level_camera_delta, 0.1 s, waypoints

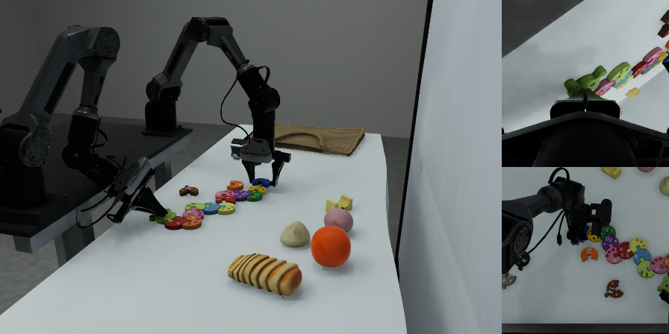R -208 435 899, 79 61 1, 42 -56 72, 0. L 33 435 1095, 0 100 0, 93 0 -36, 59. Camera 459, 0 34 94, 100 0 0

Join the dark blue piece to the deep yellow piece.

R497504500500502503500 L500503500500500500459
